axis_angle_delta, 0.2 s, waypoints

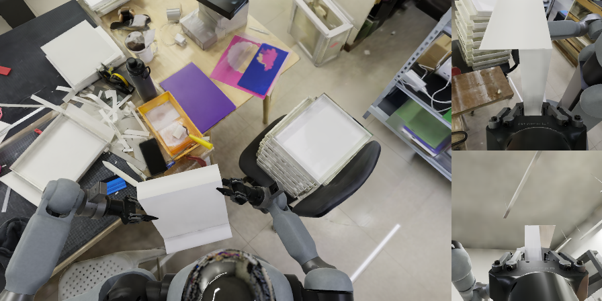R 317 38 292, 2 69 72, 94 23 -24, 28. L 240 253 205, 0 -71 -70, -94 -24 24, 28. Camera 44 -4 1236, 38 2 -92, 1 -100 -2

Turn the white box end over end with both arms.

right position: 0.0 0.1 -0.1; rotation: -0.93 -0.24 0.27 0.5; gripper: 0.0
left position: 0.0 0.0 0.0; rotation: -0.15 -0.83 0.53 0.1; gripper: 0.0
